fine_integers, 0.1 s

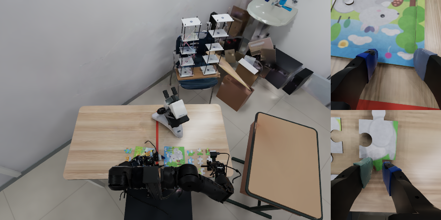R 165 -375 27, 34 0 -94, 3 -100 1, 12. L 191 -51 16, 10 -88 -47, -99 -12 0, 40. Camera -155 -47 1329, 51 -1 -86, 0 -100 1
16520,-37467,2664,30904,418,5449,1239,19070,-5130,1609,16669,-14831,9993,4039

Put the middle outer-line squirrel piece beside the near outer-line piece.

16505,-37830,2238,30967,529,5530,488,18131,-3254,-527,17233,-15651,9197,3991
